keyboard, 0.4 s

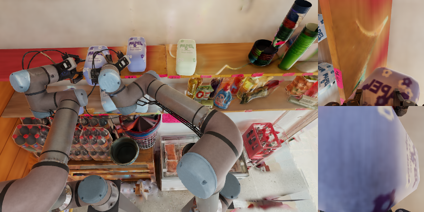R -253 624 683, -23 51 83, -1 -85 52, 0. L -382 621 680, 44 46 77, -1 -86 51, 48. Camera 1096, -1 82 57, 100 1 0

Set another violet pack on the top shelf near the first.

R> d1 f2 w22 L> d2 f1 w23 x1
